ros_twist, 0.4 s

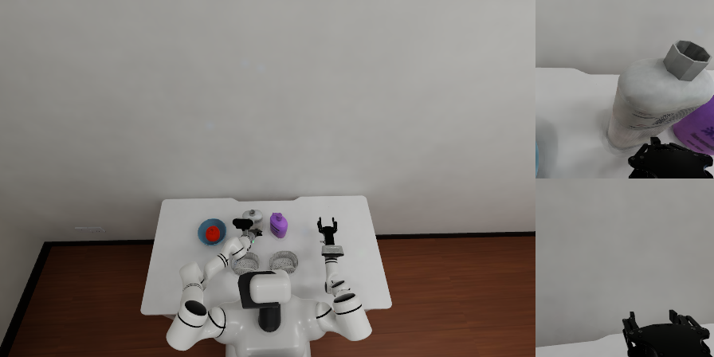R 481 -320 139, 100 -5 2, -5 -100 -4, 62. L 477 40 56, 57 -25 -79, -17 -97 18, 0. Camera -105 20 1464, 54 -3 -84, -5 -100 1

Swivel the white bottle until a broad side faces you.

right_twist: {linear: {x: 0.000, y: 0.000, z: 0.000}, angular: {x: 0.00, y: 0.00, z: 0.00}}
right_gripper: {position: 0.062}
left_twist: {linear: {x: -0.054, y: 0.033, z: 0.101}, angular: {x: -0.04, y: -0.30, z: -0.23}}
left_gripper: {position: 0.013}
